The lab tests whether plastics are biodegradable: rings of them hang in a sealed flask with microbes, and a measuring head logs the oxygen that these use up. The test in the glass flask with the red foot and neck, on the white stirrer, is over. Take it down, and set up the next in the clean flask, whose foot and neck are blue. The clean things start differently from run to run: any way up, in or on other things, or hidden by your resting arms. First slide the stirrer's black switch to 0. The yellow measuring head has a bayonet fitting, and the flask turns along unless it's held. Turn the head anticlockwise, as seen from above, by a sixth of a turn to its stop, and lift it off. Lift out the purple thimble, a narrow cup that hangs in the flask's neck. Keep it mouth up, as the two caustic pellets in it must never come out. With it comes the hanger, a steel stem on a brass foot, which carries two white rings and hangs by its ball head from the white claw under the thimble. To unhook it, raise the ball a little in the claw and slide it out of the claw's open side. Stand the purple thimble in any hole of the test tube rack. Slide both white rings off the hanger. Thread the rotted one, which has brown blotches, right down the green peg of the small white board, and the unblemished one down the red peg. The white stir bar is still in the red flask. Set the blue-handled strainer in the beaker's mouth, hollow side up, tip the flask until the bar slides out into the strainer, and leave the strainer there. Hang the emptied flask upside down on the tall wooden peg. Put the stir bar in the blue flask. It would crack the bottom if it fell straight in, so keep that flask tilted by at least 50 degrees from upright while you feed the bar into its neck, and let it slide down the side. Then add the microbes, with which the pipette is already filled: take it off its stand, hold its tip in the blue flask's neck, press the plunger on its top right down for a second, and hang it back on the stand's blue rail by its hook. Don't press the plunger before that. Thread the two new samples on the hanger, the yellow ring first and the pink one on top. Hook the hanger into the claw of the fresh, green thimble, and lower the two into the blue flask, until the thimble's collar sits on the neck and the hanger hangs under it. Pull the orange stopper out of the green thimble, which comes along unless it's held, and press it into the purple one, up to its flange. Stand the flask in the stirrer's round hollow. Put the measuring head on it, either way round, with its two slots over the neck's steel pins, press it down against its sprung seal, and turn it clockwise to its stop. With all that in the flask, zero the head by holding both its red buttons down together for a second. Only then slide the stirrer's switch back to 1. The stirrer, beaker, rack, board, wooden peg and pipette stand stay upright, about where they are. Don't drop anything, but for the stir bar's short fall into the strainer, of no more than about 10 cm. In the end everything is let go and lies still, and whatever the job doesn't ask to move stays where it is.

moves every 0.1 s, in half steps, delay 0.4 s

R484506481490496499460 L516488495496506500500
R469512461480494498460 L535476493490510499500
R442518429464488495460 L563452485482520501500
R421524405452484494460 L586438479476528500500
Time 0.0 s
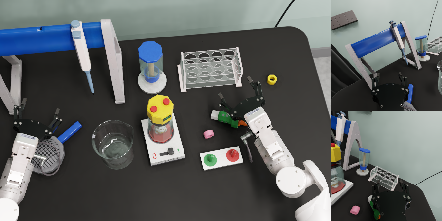C566 R543722362460507591586467540071e599699228 L427722350516508598592534482072e403699208

R408522394448480496471 L600422476476532500500
R405524390446480496488 L604420476476532500500
R406524398448480496500 L615432473474534500500
R405524408452482496500 L619444474472536502500
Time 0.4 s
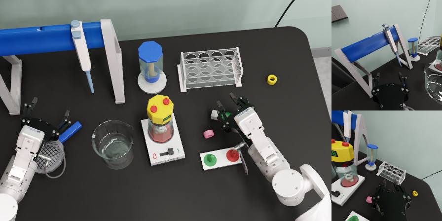C566 R533727350455531584582476552013e601698226 L438716347529521593589529466072e399696209

R427528462472488498500 L623462472470538502500
R445528510492494501500 L627470474468540499500
R478522518 L624488478470538498500
R490508503 L618494484472534500500
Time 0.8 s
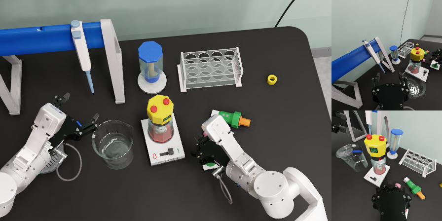C566 R516734329448562559573497568000e601698228 L461705341549541577578518440072e397691218

L584510501484518501500
L555516521496506500500
L525518514
L510504505
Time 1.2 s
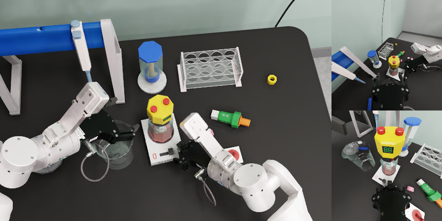C566 R509738330446564555572500570000e596700232 L485703335567555549559501419072e401688233

hold
hold
hold
hold
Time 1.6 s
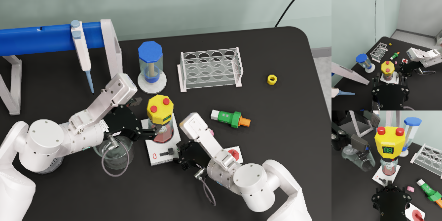C566 R509738330446564555572500570000e596700232 L492705337568556546557499418072e406687240

R496520500
R494540498
R481534490
R469518487
R465504489
R469502489
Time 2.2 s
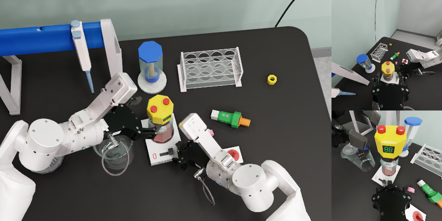C566 R508741330446563556572500570000e594701232 L492704337568556547557499418072e406687240

R483502493
R494502496
R506492500
R514480501
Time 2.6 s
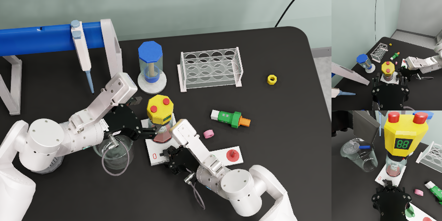C566 R502743328446563556572500570000e592702232 L492705337568556547557499418072e406687240

R518470505
R516466505
R508478503
R504490502
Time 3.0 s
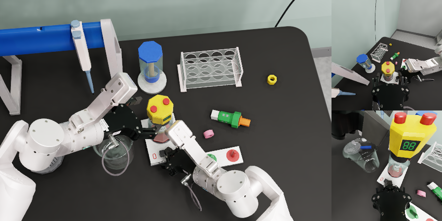C566 R502742328446564555571500570000e591702232 L492705337568556547557499418072e406687240

hold
hold
hold
hold
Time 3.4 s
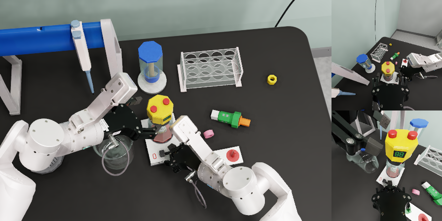C566 R504738328446564555572500570000e592702232 L492705337568556547557499418072e406687240

hold
R504494504502492504540
R509488511505484508540
R522480522511470515540
R526474526512458521540
R539470535514454523530
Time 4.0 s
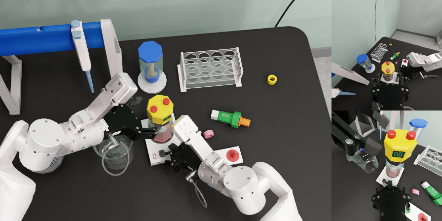C566 R504736328444562554570501572008e595700233 L492705337568556547557499418072e406687240

R539468537516452525518
R533472539514454523505
R525476540514458523500
R493492532509476515500
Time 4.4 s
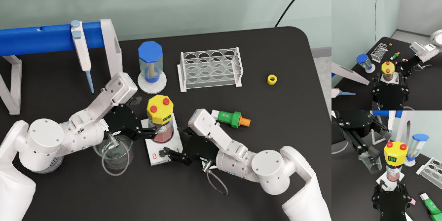C566 R507730332421547539546504589066e600693240 L492705337568556547557499418072e406687240

R468510523502494504500
R468510503
R488506499
R500504500
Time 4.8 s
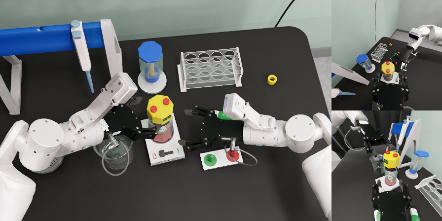C566 R511725339406530518519500598071e596689250 L492705337568556547557499418072e406687240

R500504500
R500504500
R500504500
hold
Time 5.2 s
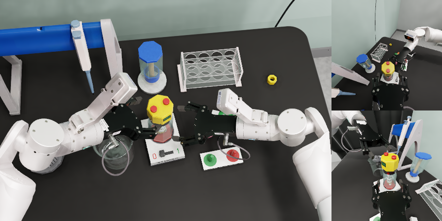C566 R507726339406530517518500598071e592690253 L492705337568556547557499418072e406687240

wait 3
R484506503 L509510507
R469510506 L519518516
R453514506500502500500 L528524520500502500500
R449516510 L532528525
R457514507 L528524520
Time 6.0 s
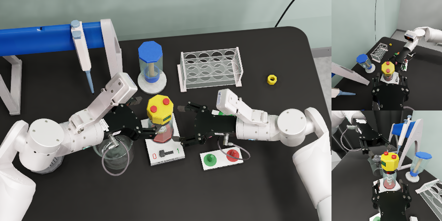C566 R506726340406531517518500598071e591690254 L493705338568556547557500418072e407687241

R471510506 L521516514
R488504505 L509506507
R496502502 L502502502
R500500500
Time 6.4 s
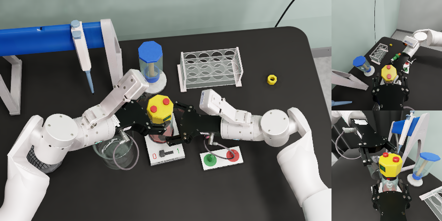C566 R497729341406531518519500598071e587691256 L498710342569556546556500417072e411687244

hold
hold
hold
hold
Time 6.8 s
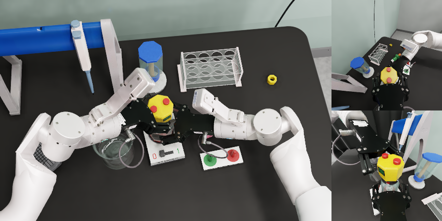C566 R495730342406530518519500598071e584691257 L500711343569556546556500417072e413687245

R500500500500500500474 L500500500500502500473
R500500500500500500474 L500500500500502500473
R500500500500500500483 L500500500500500500481
R500500500500500500488 L500500500500500500489
R500500500500500500488 L500500500500500500489
R500500500500500500488 L500500500500500500489
R500500500500504500490 L500500500500492500490
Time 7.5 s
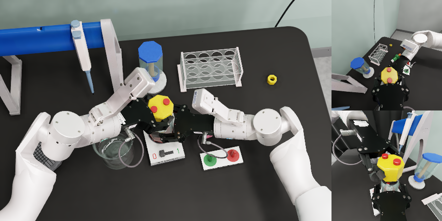C566 R495730342406530518519500598058e585692256 L500711343569556546556500417056e413688245

R500500500500510500490 L500500500500486500490
R502500500500518500490 L502500498500474500490
R502500500500524500490 L500500500500464500490
R502500498500526502490 L502500498500460498490
R502500498500526502490 L502500498498458498490
R502500498498526500490 L502502496498458498490
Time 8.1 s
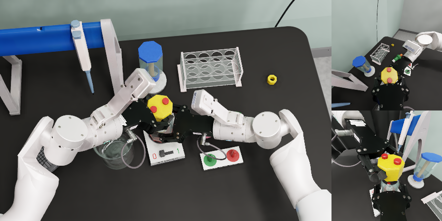C566 R495730342408531525526499597058e586693253 L499711344563557554565501424056e416691242

R502500498498526500490 L502502496500458498490
R502500498500520500490 L502502496500458496490
R502500498500514500490 L504502496498460496490e579520472
R502500498500506500490 L502504498498470498490e549508488
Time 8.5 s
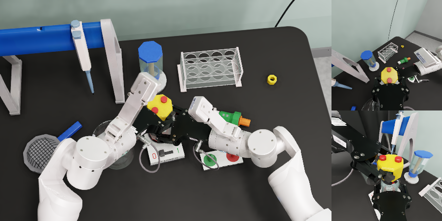C566 R495730343414531541543500590058e589697246 L498711344544557570584501446056e429700235

L504502498500480500490
L502504498498490500490
L502504498
L500494500e477494516
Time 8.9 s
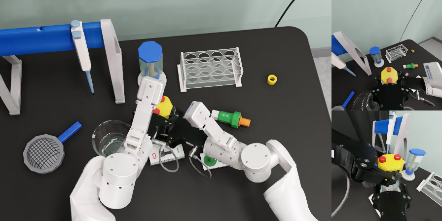C566 R496730343419530550553500585058e590699241 L498711344524556580596500471056e443705230

L500486500e472490522
L502462500
L502442500
L502436502e502486526
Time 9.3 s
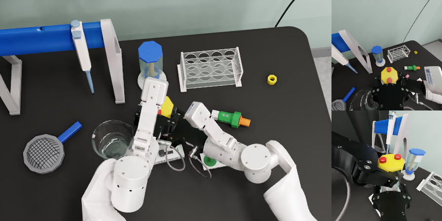C566 R496730342419530550552500585058e590699241 L498711344520557580597499476056e446705230

L502440504e496484530
L500462506
L502484504
L502496500
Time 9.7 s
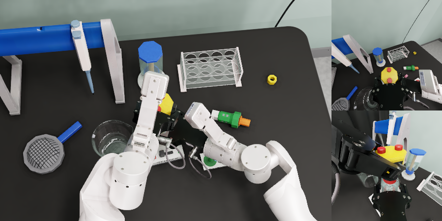C566 R495730342419530550552500585058e590699241 L499703343520558579597499476056e445703234

hold
hold
hold
R500500500500500500514
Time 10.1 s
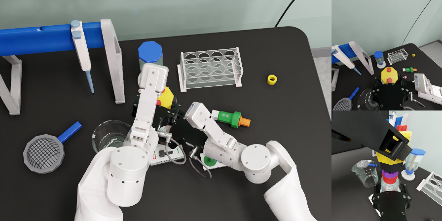C566 R496730342419530550552500585058e590699241 L498698344520557580597500476056e445702236

R500500500500500500514
R500500500500500500512
hold
hold
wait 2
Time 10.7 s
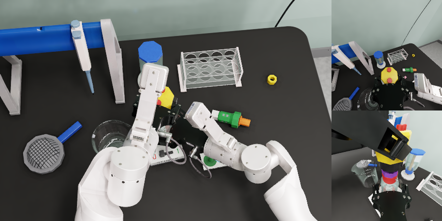C566 R496730342419530550553500585070e591699241 L498698344520557580597500476056e445702236

R519492486 L491486487502502500490
R540484473 L480472474
R557460463496508496500 L437482455500510500490
R558440455493514493500 L407498438498520498490e344496469
R525402464487530485500 L371504435502520504490
R500428480491524487500 L417500461504510504490
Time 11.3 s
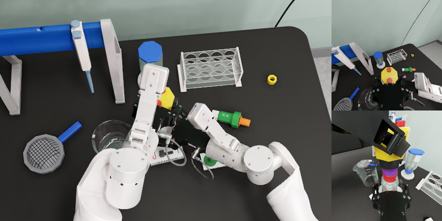C566 R500728340419530550553500585071e594698238 L497695341521556580597501474056e439702235

R474398480491526487500 L421502459502512504490
R476440502487526485500 L411510437500522500490e328418424
R453440516498514494500 L369518431502520504490e304376392
R473480516500506500500 L379552436499520508490
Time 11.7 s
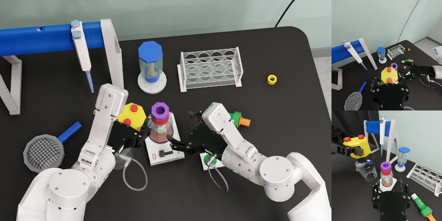C566 R506714334431541560566501575071e599697233 L480694330531556577593500462056e413698227

R486494503 L393578439498518506490
L416612449496514506490
Re509492509 L431630460496510506490
Re511490509 L449640462494508502490
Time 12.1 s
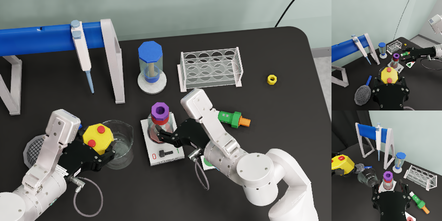C566 R502707336443549566576500565071e592700237 L463697317546554571584499446056e387682211

L455642466496506502490
L470626475496504502490
L485608485
L497572494
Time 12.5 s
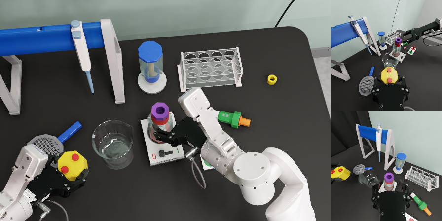C566 R502707336443549566576500565071e591700238 L450718309551554566579501438056e377670198

L498548496
Re511490509 L498522498
Re509490507 L498508498
hold
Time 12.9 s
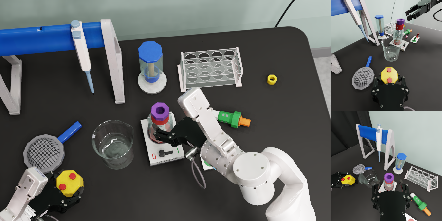C566 R502707336443549566576500565071e592699238 L446739306552556565578501437056e379673196

hold
hold
hold
R487512515498496500485
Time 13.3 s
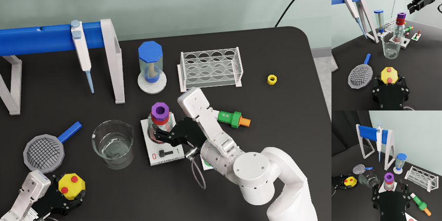C566 R502706336443549566576500565071e593699239 L446742306552556565578500437056e380675196

R473524532500494500485
R471524536500496500490
R472522528
R483510517
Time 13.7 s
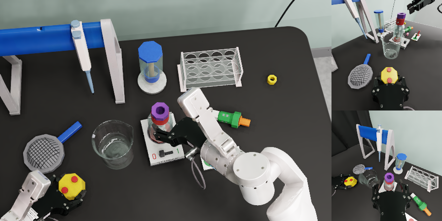C566 R501708337442550565575501566067e592698240 L446742306552556565578500437056e380675196

R492502505
hold
hold
hold
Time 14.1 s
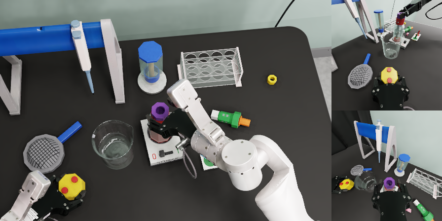C566 R496712342441550564574501567057e589698244 L446742306552556565578500437056e380675196

hold
R500500500502498500472 L500500500500500500516
R500500500502498500472 L500500500500500500516
R504502500500500498481 L500500500500500500513
R502500500500500498490
R500500500500500500490
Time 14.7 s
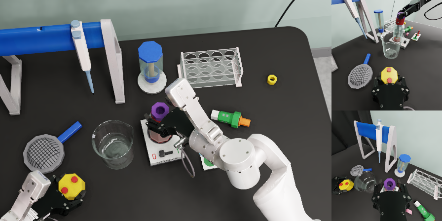C566 R496711343441549564573501568048e589698245 L446742306552556564578500437058e380675196

R500500500500500500490
hold
R500496500 L487488485
R500490500 L474474470
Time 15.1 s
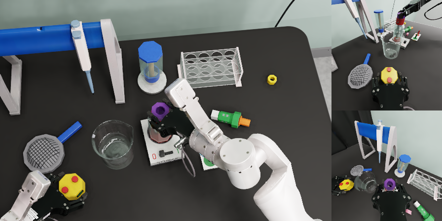C566 R496711343441549564573500568039e589697245 L446742306552556565578500437070e380674195

R500470500 L483450458
R500450500 L500432454
R498418504 L553422464
R498404502 L594426478502502500500
R498386504 L628464482511502491500
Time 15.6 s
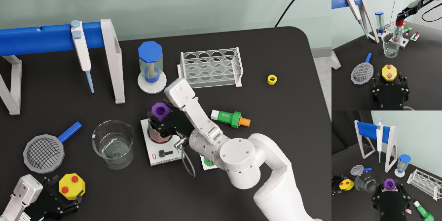C566 R496711342441551563573500568039e589697246 L442736301552556565578500438070e377668193

R500382504e488470549 L636504485517502485500
R503388492e497468542 L640542477514502481500
R510400479504498500490 L636548483516500479500
R516450453502494500490 L630554483514500481500
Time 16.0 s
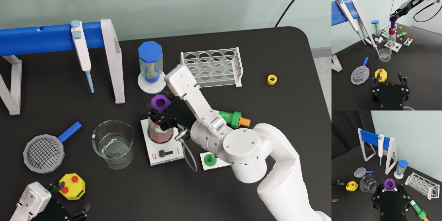C566 R496695342442551563573500568039e587695251 L457724297552553567578503437070e377666192

R525490438504492500490e565486469 L626556480513500483500
R530554422500492500490e598486434 L597542486511500487500
R533590420500492498490 L573532490505500490500
R529616414498490496490 L534514499
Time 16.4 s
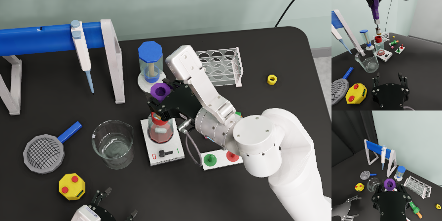C566 R497677337440550562572500570039e590690254 L483733293558538572577502437070e389686191

R529616414498490498490 L514504499
R525614420496490498490
R524612428496492498490 L502496502
R516598447496494500490 L502496502
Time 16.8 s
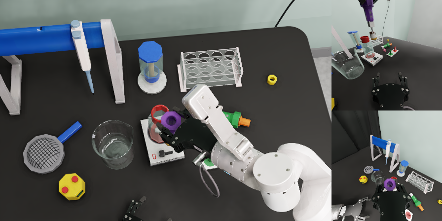C566 R503691322436548560568499574039e606687241 L498740291560530574577500437070e400697191

R509586463 L502496502
R505564482 L504498500
R501548492
R500526498
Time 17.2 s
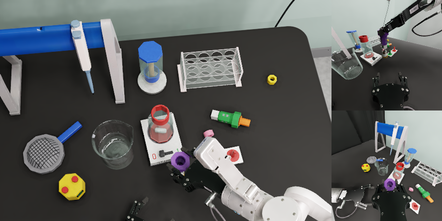C566 R507712309433549556563500577039e616682227 L497740291560530574578500437070e401697191

R498514498
R498504500
hold
hold
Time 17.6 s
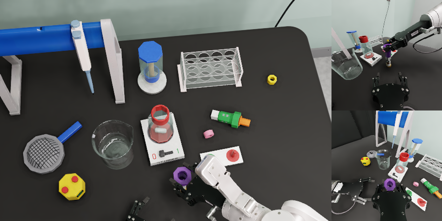C566 R508722307433550555563500577039e618682224 L498740291560530574578500437070e401697191

hold
hold
hold
hold
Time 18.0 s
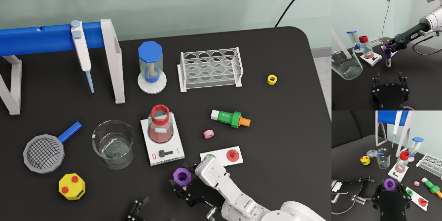C566 R508722307433550555563500577039e618682223 L498740291560530574578500437070e401697191

R506502500
R512504501
R520504504
R524502504
R524500504
R522500504
R514500503
R506500500
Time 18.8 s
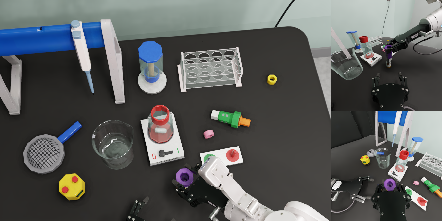C566 R511723307432549555563500578039e619680223 L498740291560530574578500437070e401697191

hold
hold
hold
hold
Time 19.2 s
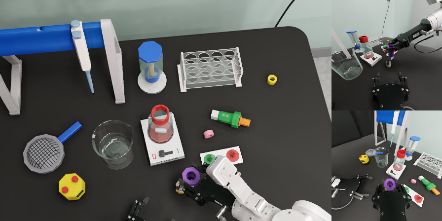C566 R513723307432550555563500578039e621678222 L498740291560530574578500437070e401698191

R504478500 L515494517492498505470
R504456500 L527486534483496513470
R510436525502504500490 L550464556476494518479
R516428545502506500490 L559460569472492522495
R527448588504514500490 L557480569481494514500
R532472619504520500490 L543514558489496507500
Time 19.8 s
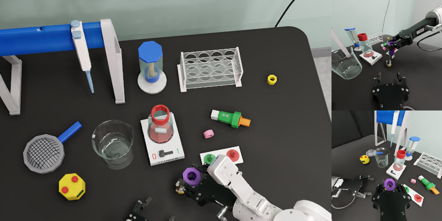C566 R514719307432550554563501577039e621677223 L500741294557539572579500438046e405700195

R535486633502522500490 L521542532494496505500
R533484633502522500490 L513536515
R533486631502520500490 L504522504
R531486631502520502490 L502508502
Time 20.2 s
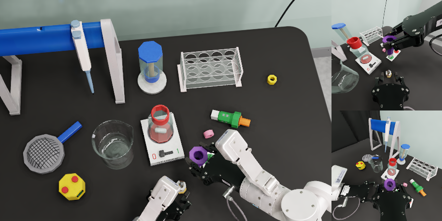C566 R519710322438550560570501572039e619678228 L510740306548557567581500442041e417707206

R533488633500522500490
R531488631500522500490
R531486631500522500490
R532488629500520500490
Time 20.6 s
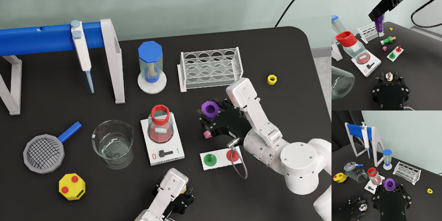C566 R526708349447549570580500560039e609684240 L511744308547558567582501443041e421708209

R520514594500514500490
R513542561502510500490
R504554524
R500546504
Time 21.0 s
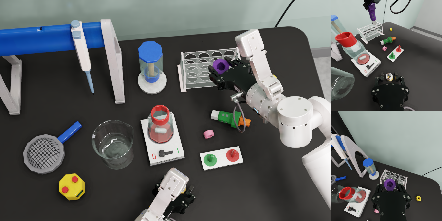C566 R533706375459549577588500547039e599685252 L512744308547558567582500443041e421708210

R496524500
R496514498
R498502500
R498502500
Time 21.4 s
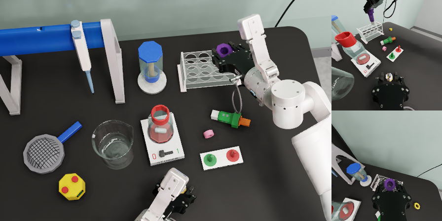C566 R535713383462548579590500543039e594685258 L512744308547558567582500443041e421708210

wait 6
L500500500500500500472
L500500500500500500472
L500500500500500500481
L500500500500500500491
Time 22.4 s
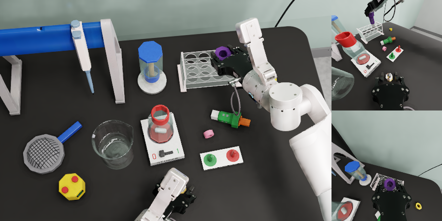C566 R535715383462548579590500543039e593685257 L512744308547558567582500442041e421708210

L500500500500500500491
L500500500500500500491
L500488500
R502502500 L500476500
